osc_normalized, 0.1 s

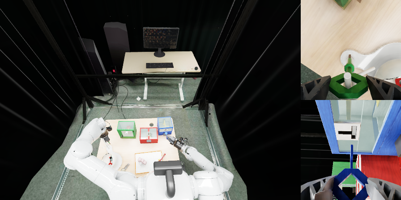R 423 -94 120, 64 77 0, 0 0 -100, 40. L 400 462 194, -2 2 -100, -80 -60 1, 42. Camera -57 72 1274, 64 -1 -77, -3 -100 -1

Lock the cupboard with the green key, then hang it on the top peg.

[0.000, 0.000, 0.000, 0.000, 0.000, 0.000, 1.00, -0.006, 0.005, -0.009, -0.004, 0.000, 0.003, 1.00]
